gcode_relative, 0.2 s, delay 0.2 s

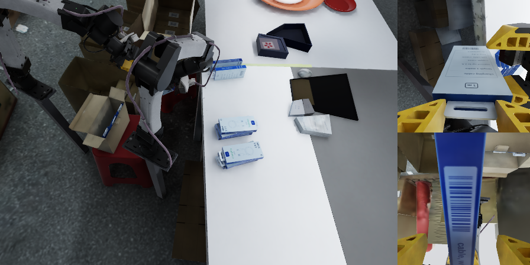R 239 -219 155, -23 75 -61, -95 -31 -1, 59. L 213 -137 195, 23 -65 -73, 23 -69 69, 40. Camera -275 -604 865, 46 17 -87, 47 -88 7

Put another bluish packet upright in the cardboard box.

T1 G91 G1 X19.3 Y-24.5 Z7.0 A-4.0 B-5.1 C2.0 S59.9
T2 G91 G1 X-21.8 Y12.0 Z-5.0 A5.9 B-1.8 C-10.2 S34.9
